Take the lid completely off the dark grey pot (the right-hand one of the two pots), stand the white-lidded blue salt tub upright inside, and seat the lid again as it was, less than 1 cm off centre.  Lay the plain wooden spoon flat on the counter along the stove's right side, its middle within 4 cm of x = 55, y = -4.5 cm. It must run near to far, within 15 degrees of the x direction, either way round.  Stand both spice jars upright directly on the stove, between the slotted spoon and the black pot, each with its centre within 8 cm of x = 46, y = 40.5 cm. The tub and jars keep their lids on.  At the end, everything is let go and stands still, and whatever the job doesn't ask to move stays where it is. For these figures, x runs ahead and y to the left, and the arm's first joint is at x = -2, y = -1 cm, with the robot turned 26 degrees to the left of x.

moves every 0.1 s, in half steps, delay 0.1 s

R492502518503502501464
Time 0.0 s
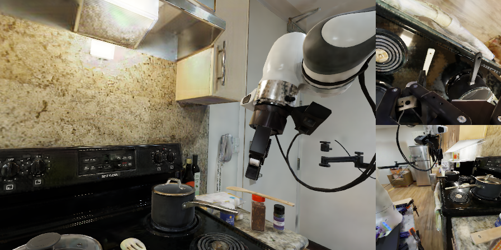C500 R532535355471595486463476410088e660457316

R482506539505504502464
R463512580508506504467
R449516617513508506478
R433520655517510505488
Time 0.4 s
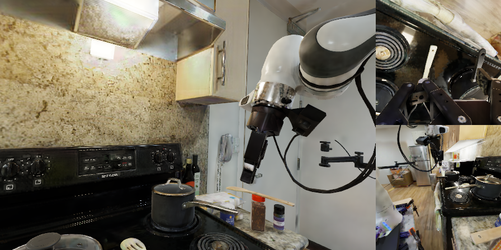C500 R529536359469594488461476411058e657456317

R422522676521510505500
R415522685520510503500
R411524688522510502500
R408524691522510502500
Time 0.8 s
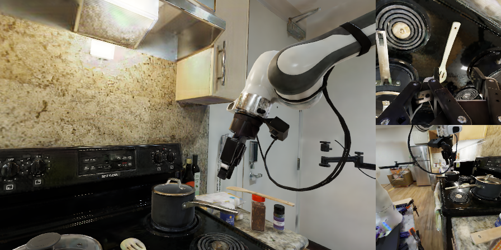C500 R520539381464593498456482412051e644452323

R408524691523508504500
R408524691522508502500
R408524691522508502500
R410522684522508502500
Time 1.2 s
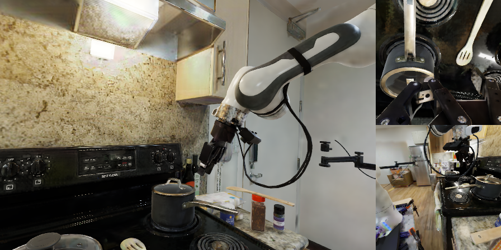C500 R510543407462592510451489414051e625452332

R411520675521508505500
R418518654518506504500
R427514638517504505500
R440508609512502504500
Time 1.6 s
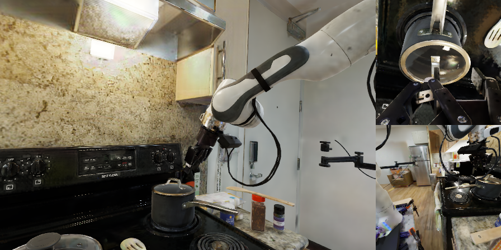C500 R499547429462590520446496416051e609456340

R450502589510502503500
R465496562507500502500
R475492541507498502500
R484490525
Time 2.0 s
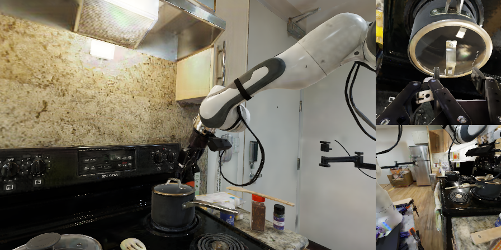C500 R494549440462589524445499417051e600460345

R490490519
R492490518
R493490515
R495492515
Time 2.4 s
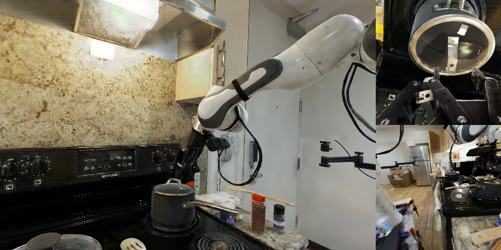C500 R493549441461589525445500416051e599460346

R495496510
R498500505
hold
hold
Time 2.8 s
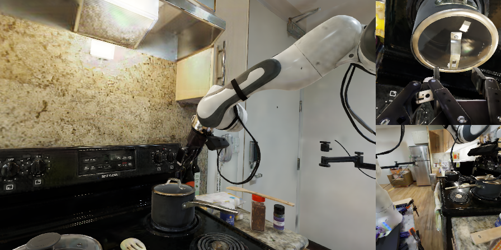C500 R492548443461588526446500416051e599461347

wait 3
R490510502
R480522503498498501500
R471544508
R464560513
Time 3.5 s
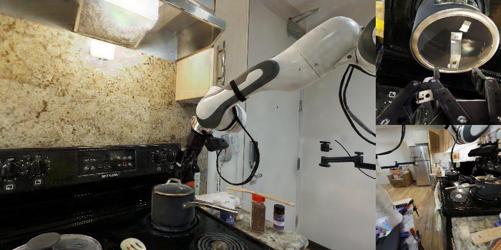C500 R491550443461588525446500416051e597462347

R464564518
R466560517
R472544517
R477530513
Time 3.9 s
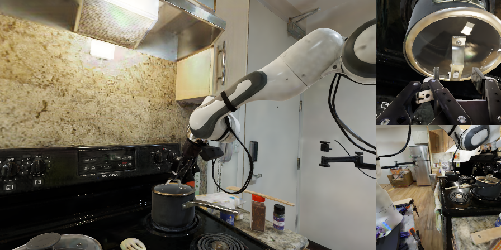C500 R487559445461589525446500416051e592465350

R484514508
R488504502
R492498501
R495498498
